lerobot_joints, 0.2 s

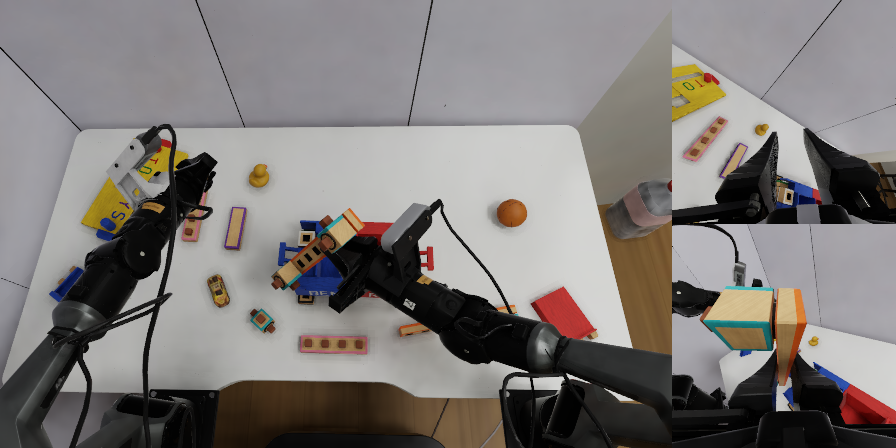R joints 59 81 -35 13 -32 9, 236 35 270, 59 78 -18, 71 -62 -34, 15. L joints -8 69 -41 -31 3 -16, 372 251 264, 87 -15 -47, 23 -72 66, 34. Camera 12 8 854, 40 3 -92, 0 -100 -4
{"right_j1.pos": 59.3, "right_j2.pos": 81.1, "right_j3.pos": -34.8, "right_j4.pos": 12.7, "right_j5.pos": -32.1, "right_j6.pos": 8.6, "right_grip.pos": 15, "left_j1.pos": -8.4, "left_j2.pos": 69.4, "left_j3.pos": -40.8, "left_j4.pos": -31.0, "left_j5.pos": 3.1, "left_j6.pos": -15.8, "left_grip.pos": 34}

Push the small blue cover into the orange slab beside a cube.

{"right_j1.pos": 59.6, "right_j2.pos": 81.2, "right_j3.pos": -35.0, "right_j4.pos": 15.1, "right_j5.pos": -31.7, "right_j6.pos": 7.7, "right_grip.pos": 0, "left_j1.pos": -4.3, "left_j2.pos": 72.0, "left_j3.pos": -39.1, "left_j4.pos": -30.0, "left_j5.pos": -0.7, "left_j6.pos": -14.6, "left_grip.pos": 33}
